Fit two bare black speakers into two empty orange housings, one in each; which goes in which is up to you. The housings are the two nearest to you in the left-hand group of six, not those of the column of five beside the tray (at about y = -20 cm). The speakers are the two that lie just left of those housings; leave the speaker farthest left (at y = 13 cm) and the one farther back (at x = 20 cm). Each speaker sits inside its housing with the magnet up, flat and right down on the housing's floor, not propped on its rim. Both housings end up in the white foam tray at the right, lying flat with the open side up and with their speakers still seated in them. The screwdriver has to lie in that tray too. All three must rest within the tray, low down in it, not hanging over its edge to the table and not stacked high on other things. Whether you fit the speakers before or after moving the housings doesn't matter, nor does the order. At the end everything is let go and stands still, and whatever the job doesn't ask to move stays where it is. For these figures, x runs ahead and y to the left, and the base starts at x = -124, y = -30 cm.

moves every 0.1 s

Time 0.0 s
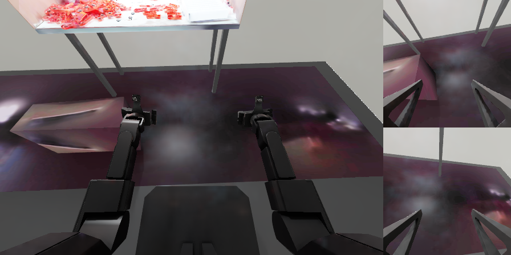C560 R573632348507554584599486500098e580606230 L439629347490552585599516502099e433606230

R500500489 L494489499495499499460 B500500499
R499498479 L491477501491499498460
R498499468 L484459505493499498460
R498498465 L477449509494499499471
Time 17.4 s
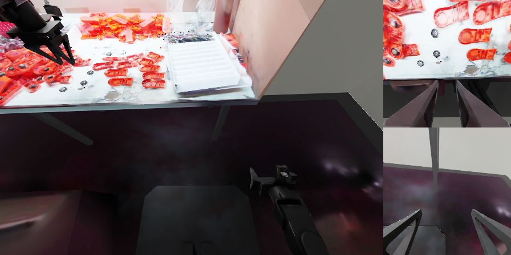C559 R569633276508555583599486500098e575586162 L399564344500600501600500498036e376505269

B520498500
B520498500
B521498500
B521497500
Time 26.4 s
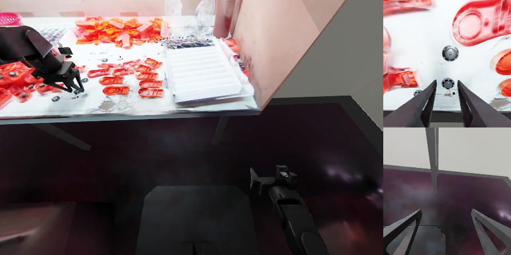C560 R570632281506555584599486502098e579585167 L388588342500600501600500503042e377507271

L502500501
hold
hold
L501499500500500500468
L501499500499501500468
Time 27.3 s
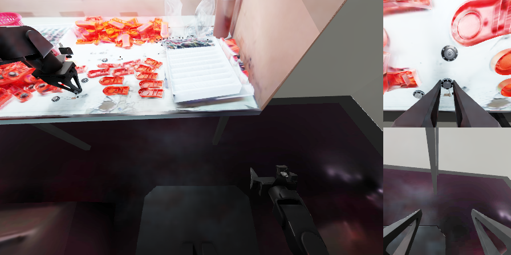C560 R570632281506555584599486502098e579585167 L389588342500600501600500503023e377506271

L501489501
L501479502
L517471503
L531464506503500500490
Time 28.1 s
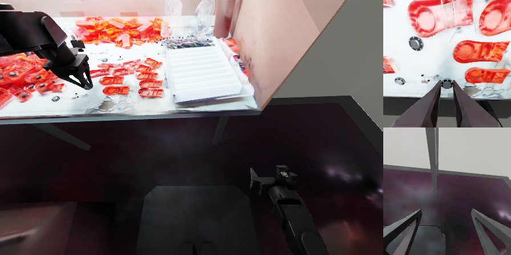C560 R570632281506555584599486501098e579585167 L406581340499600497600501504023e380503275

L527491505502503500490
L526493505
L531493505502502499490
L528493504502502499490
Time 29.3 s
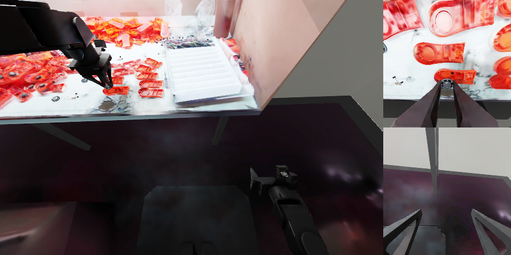C560 R570632281506555584599486502098e579585167 L422582342500600499600500503023e386502282

L496497503
L495496503
L495495503
L496495503
L496495503
L496495502
L496495502
L496496503
L496496503
L496495503
L496495503
L496495503
L496495503
L497497501
L498498501
L497498500
L498498500
L497498501
L497498501
L497498501
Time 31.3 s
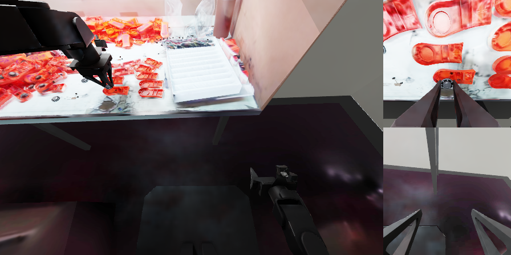C560 R570632281506555584599486501098e579585167 L422582342500600499600500502023e386502282

L497498500
L497498500
L497498501
L498498501
L496503499501500500490
L495507499
L493509497500501500490
L494506497
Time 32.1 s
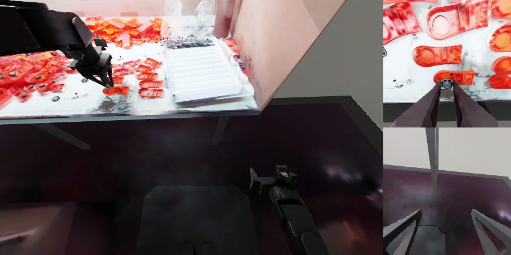C560 R570632281506555584599486501098e579585167 L422582343501600501600499500023e386502282

L494508497
L495510498
L495512498
L495509498
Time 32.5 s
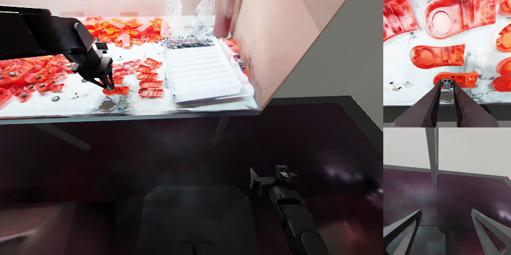C560 R570632281506555584599486501098e579585167 L422585342501600501600499500023e385503282

L496507498
L497507499
L497506498
L497505499
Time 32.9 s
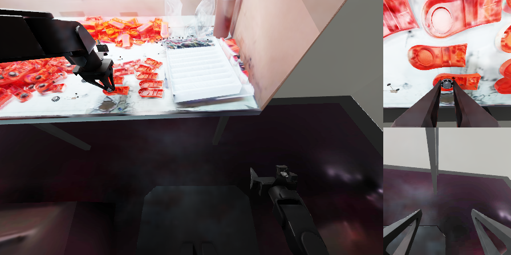C560 R570632281506555584599486501098e579585167 L421586342501600501600499500023e385504282

L497503499
L497503499
L497503499
L497503499
L497503499
L497503499
L497503499
L497503499
L498501500
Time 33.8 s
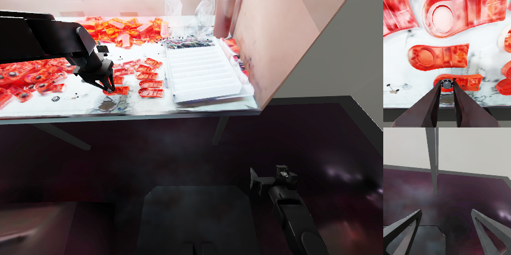C560 R570632281506555584599486501098e579585167 L421587342500600501600500501023e385504282

hold
hold
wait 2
L499500500500500500514
L499500500500500500506
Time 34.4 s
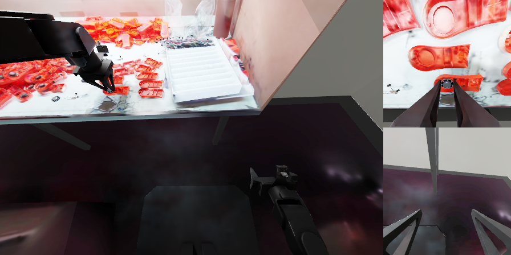C560 R570632281506555584599486501098e579585167 L421587342500600501600500501028e385504282

L499499499
L499499499
L500500499
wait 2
L500490499
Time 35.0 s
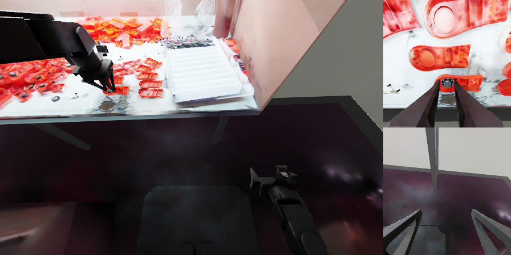C560 R570632281506555584599486501098e579585167 L421587342500600500600500501029e385504282

L500481500
L486478509
L475478518503502500500
L468481521
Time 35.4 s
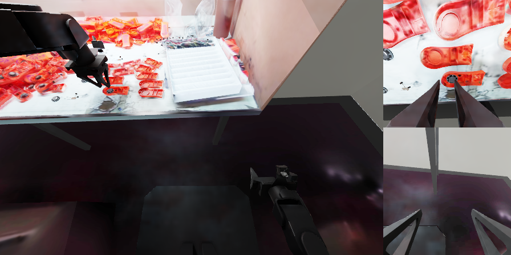C560 R570632281506555584599486501098e579585167 L416583343501600498600499497029e385503281

L464488521502499500500
L464491522502501500500
L461492523502499501500
L473495515
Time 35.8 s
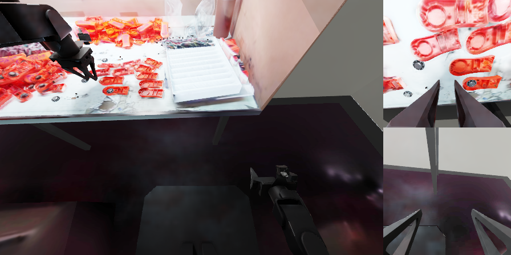C560 R570632281506555584599486501098e579585167 L403580351501600500600499495029e384503280

L476496515501499501507
L479497515501502500507
L475498517501499501505
L483500514500500501500
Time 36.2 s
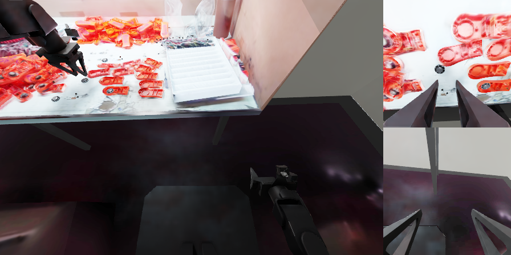C560 R570632281506555584599486502098e579585167 L392579355501600501600499494035e384503281

L494500511
L497501510
L498503509500502500500
L498503509
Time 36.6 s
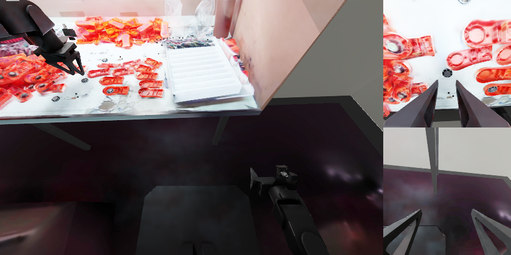C560 R570632281506555584599486501098e579585167 L388581357501600501600500493035e386504283

L499501508
L500500508501502500500
L506501506
L511502503
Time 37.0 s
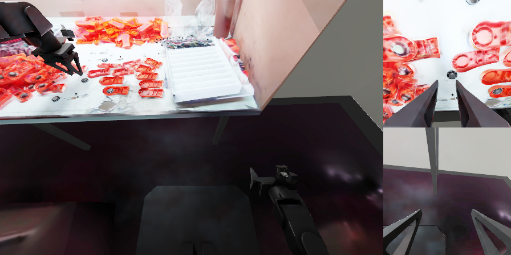C560 R570632281506555584599486501098e579585167 L386581357500600501600500493035e386505283

L515502502
L513501502
L511500502
L509500502
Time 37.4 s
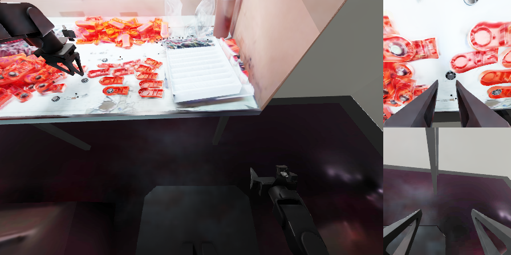C560 R570632281506555584599486501098e579585167 L387582357500600501600500493035e386505283

L509500503
L509500502
L509500502
L509500502
L509500503
L508500503
L508499503
L508499503
L508499503
L508499503
L511499504
L512499505
L511498504
L504499501
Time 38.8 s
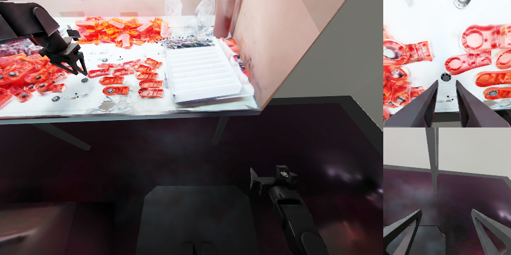C560 R570632281506555584599486501098e579585167 L390582358500600501600500492035e387505285

L498499499
L496499498
L495499499
L497499499
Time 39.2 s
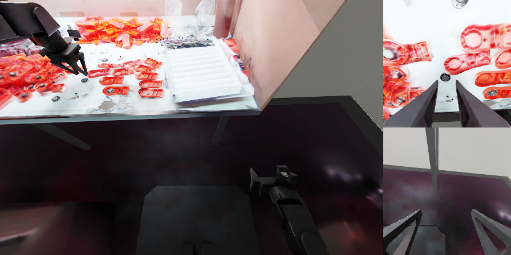C560 R570632281506555584599486501098e579585167 L390582358500600501600500491035e387505285

L497499499
L496499499
L497499499
L496499499
L496499499
L496499499
L496499499
L496499499
L496499499
L496499499
L497499499
hold
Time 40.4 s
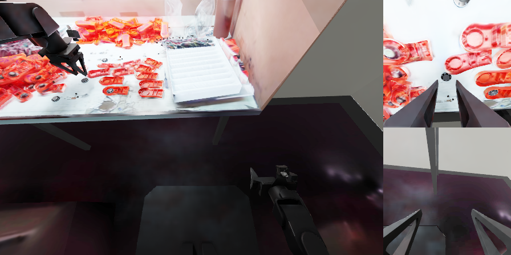C560 R570632281506555584599486501098e579585167 L390582358500600501600500491035e387505284

hold
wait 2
L499505499
L499509498
L498511496
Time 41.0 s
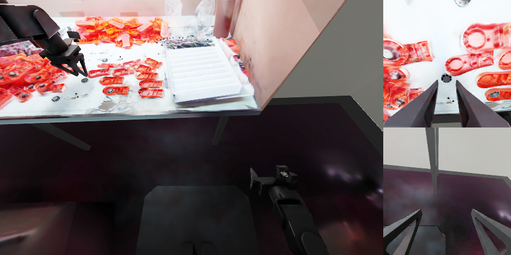C560 R570632281506555584599486501098e579585167 L389584358500600501600500492035e387506284

L499508497
L499506499
L500507499
L501509499
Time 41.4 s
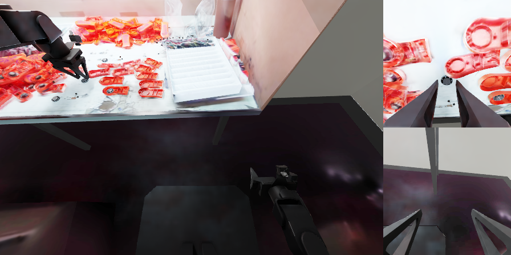C560 R570632281506555584599486501098e579585167 L389586357500600501600500491035e387507284

L501508499
L501507500
L501504501
L501502501
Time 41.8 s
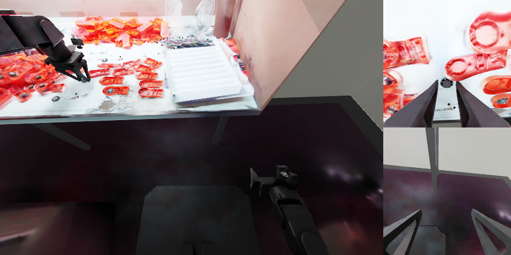C560 R570632281506555584599486501098e579585167 L389588357501600501600499491035e387508284

L502501502
L502501502
L502501502
L502501502
L502501502
hold
L502501501
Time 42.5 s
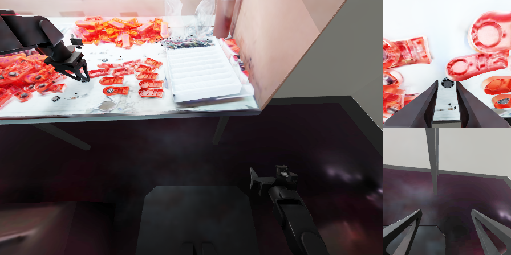C560 R570632281506555584599486501098e579585167 L389588357501600501600500492035e387508285

L502501501
L502501501
L502501501
L502501501
L502501501499500500474
L502500500499500500474
L504500500500501500486
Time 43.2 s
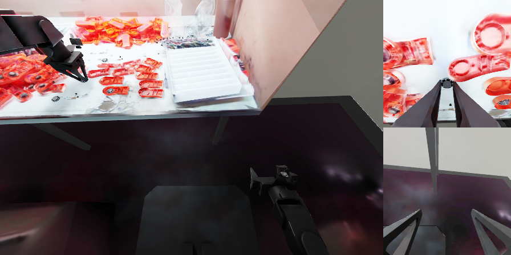C560 R570632281506555584599486501098e579585167 L388588357500600501600500493023e387508285

L505500500500501500488
L504499499500501500488
L503498500500501500488
L503491500
L503484500
L513474500500499500490
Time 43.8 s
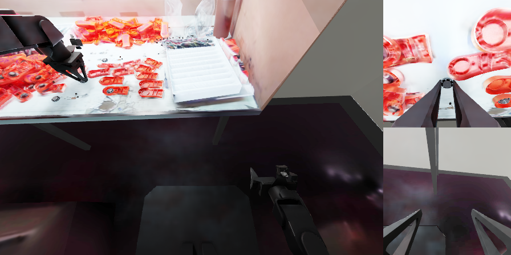C560 R570632281506555584599486501098e579585167 L388588356499600499600501494023e387507285

L522466500501498499490
L535469501503498498490
L540481499502497499490
L539491496501499498490
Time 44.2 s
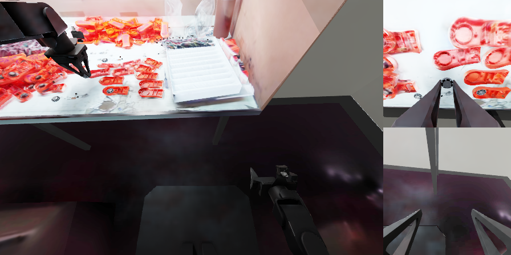C560 R570632281506555584599486501098e579585167 L398582355498600498600502502023e387504284

L536492499501499498490
L534491501501499499490
L531490502502500499490
L528489501502501498490
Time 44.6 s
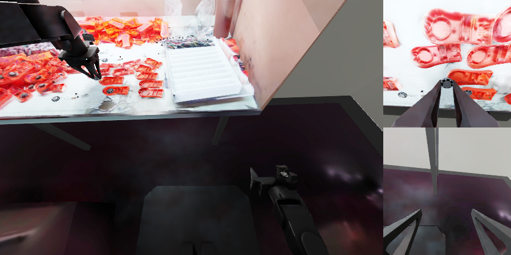C560 R570632281506555584599486501098e579585167 L407583354498600497600502506023e389504286

L519489502502501498490
L516490503502501498490
L515492503
L516493503502501498490
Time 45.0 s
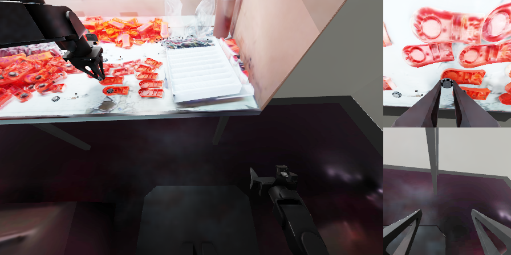C560 R570632281506555584599486501098e579585167 L410583354498600498600502507023e390503287

L516495502
L510495501
L504495501
L501495502
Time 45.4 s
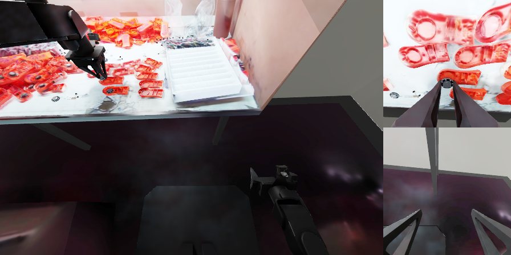C560 R570632281506555584599486501098e579585167 L412583355499600499600501506023e390503287

L501494502
L502494501
L502494501
L502494501
L502494501
L501494501
L501496501
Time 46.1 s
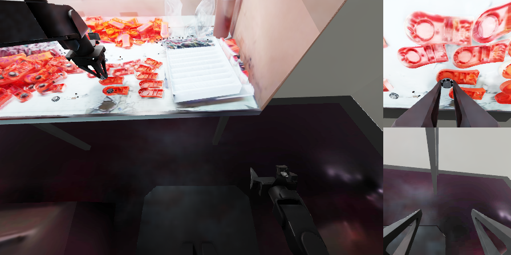C560 R570632281506555584599486501098e579585167 L412583355499600500600501506023e390503287

L500498500
L501498500
L501498500
L500498500
L500498500
L500498500
L500498500
L500498500
hold
L501503498
L502507497500502500490
L503509496500503500490
L501506496
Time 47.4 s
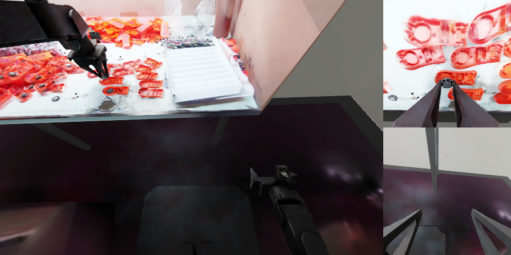C560 R570632281506555584599486501098e579585167 L413583356500600502600500504023e390504287

L500509495
L499512495
L498513495
L498510496
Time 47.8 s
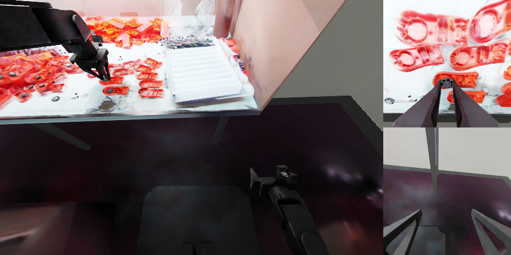C560 R570632281506555584599486501098e579585167 L414585355500600501600500504023e390505287

L498508497
L498508498
L498508497
L499506497
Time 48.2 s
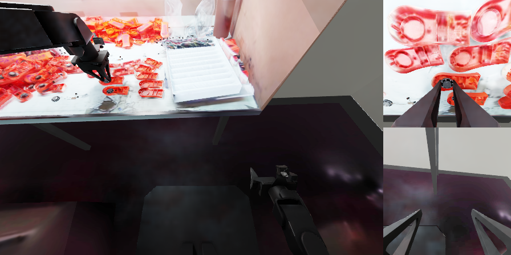C560 R570632281506555584599486501098e579585167 L414586355500600501600500504023e390505288

L499504498
L499504498
L499504498
L499504498
L498504498
L498504498
L499503498
L499503498
L499503499
L498503499
L499503498
L500503498
L499503498
L498504498
L498505497
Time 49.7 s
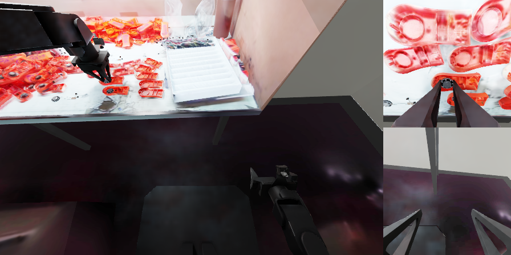C560 R570632281506555584599486501098e579585167 L414587355500600501600500504023e390505288

L498504498
L498502498
L498501499
L499501499
hold
hold
hold
L499501499
L499501499
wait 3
L499501499499500500514
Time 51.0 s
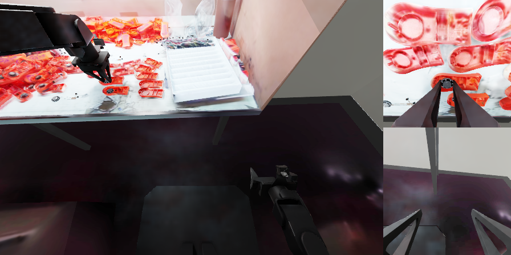C560 R570632281506555584599486501098e579585167 L414587354500600501600500504023e390506288

L500501499499501500507
L500500500
hold
hold
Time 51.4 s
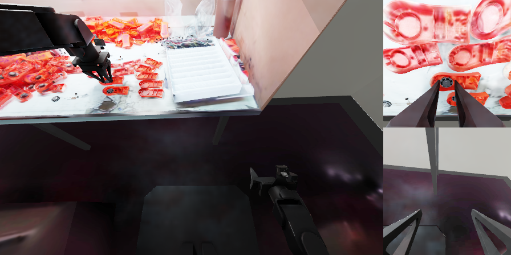C560 R570632281506555584599486501098e579585167 L414587354501600500600499503029e390505288

hold
L500491501
L500481501
L501479503502508501500
L502479505503515500500
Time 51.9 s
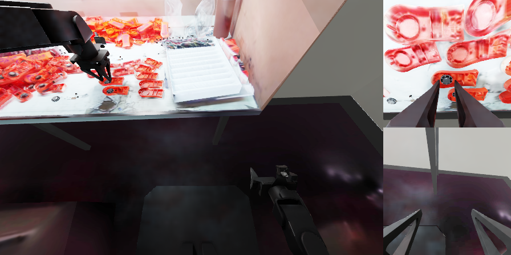C560 R570632281506555584599486501098e579585167 L415584354500600499600500494029e390505287

L503484502502517499500
L500492501502517500500
L499495501501517501515
L498494502501517501515
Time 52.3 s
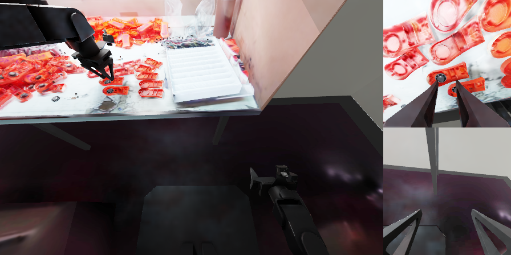C560 R570632281506555584599486501098e579585167 L417583353501600499595499470035e390503287

L498493503501516501509
L498493505502516501500
L500493505502517500500
L501493506502517500500
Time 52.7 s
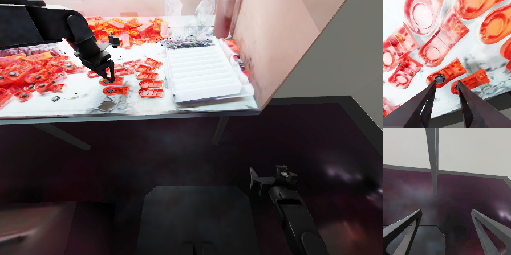C560 R570632281506555584599486501098e579585167 L418583352501600499582498442043e390503287

L500493506502517501500
L503493506501517501500
L506493507501518501500
L506494507502518501500
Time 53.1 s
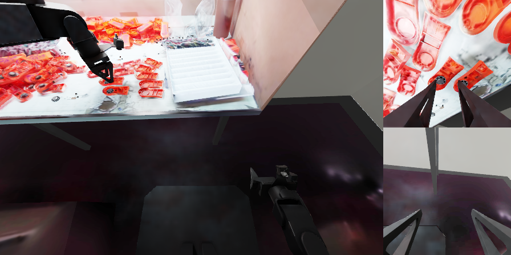C560 R570632281506555584599486501098e579585167 L419583353501600498563498422043e391503288

L505494506502517500500
L505494506501518500500
L505494507501518501500
L507495508502518501500
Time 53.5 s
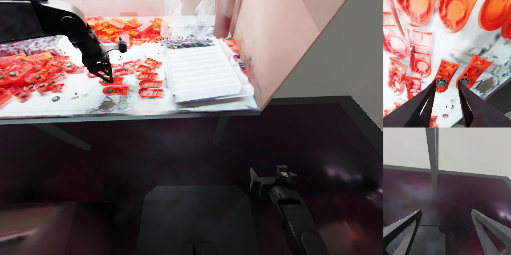C560 R570632281506555584599486501098e579585167 L420583353500600499539499408043e393503290

L507495506502518500500
L507495506501518500500
L507495507501517500500
L510494508502516499500e506506506
